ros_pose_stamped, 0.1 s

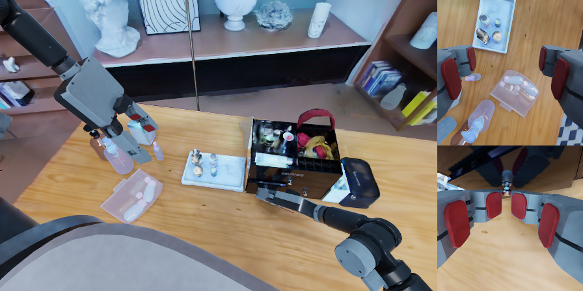R 454 47 37, 30 61 -73, 24 -79 -56, 14. L 336 411 290, 17 -35 -92, -90 -44 0, 106. Base. Head 27 52. Camera 73 36 790, 55 28 -79, 45 -90 -1
right_pose: {position: {x: 0.4538, y: 0.0468, z: 0.0367}, orientation: {x: -0.928, y: -0.068, z: -0.183, w: 0.317}}
right_gripper: {position: 0.0136}
left_pose: {position: {x: 0.3356, y: 0.4107, z: 0.2900}, orientation: {x: 0.833, y: -0.517, z: 0.167, w: 0.105}}
left_gripper: {position: 0.1060}
base: {forward: 0.0000, left: 0.0000, turn_left: 0.000}
head: {pan: 0.465, tilt: 0.901}

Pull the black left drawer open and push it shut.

right_pose: {position: {x: 0.4418, y: 0.0427, z: 0.0366}, orientation: {x: -0.928, y: -0.069, z: -0.183, w: 0.317}}
right_gripper: {position: 0.0123}
left_pose: {position: {x: 0.3356, y: 0.4109, z: 0.2899}, orientation: {x: 0.834, y: -0.516, z: 0.166, w: 0.105}}
